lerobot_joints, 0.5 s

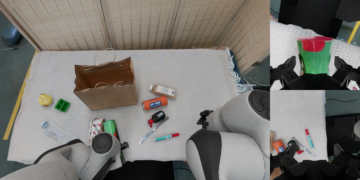R joints -1 -41 -1 -153 -1 112 46, 329 -265 317, -1 0 -100, -100 4 1, 85. L joints -28 1 -2 -169 -2 170 86, 283 83 44, 0 -1 -100, -34 94 -1, 85. Camera 224 -29 908, 43 3 -90, 5 -100 -1
{"right_j1.pos": -1.1, "right_j2.pos": -40.8, "right_j3.pos": -1.0, "right_j4.pos": -152.7, "right_j5.pos": -0.7, "right_j6.pos": 111.7, "right_j7.pos": 45.6, "right_grip.pos": 100, "left_j1.pos": -28.2, "left_j2.pos": 1.0, "left_j3.pos": -2.4, "left_j4.pos": -168.7, "left_j5.pos": -1.7, "left_j6.pos": 170.0, "left_j7.pos": 86.2, "left_grip.pos": 100}

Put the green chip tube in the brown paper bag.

{"right_j1.pos": -1.1, "right_j2.pos": -40.8, "right_j3.pos": -1.0, "right_j4.pos": -152.7, "right_j5.pos": -0.7, "right_j6.pos": 111.7, "right_j7.pos": 45.6, "right_grip.pos": 100, "left_j1.pos": -28.2, "left_j2.pos": 4.0, "left_j3.pos": -1.6, "left_j4.pos": -167.5, "left_j5.pos": -0.1, "left_j6.pos": 171.6, "left_j7.pos": 85.6, "left_grip.pos": 100}
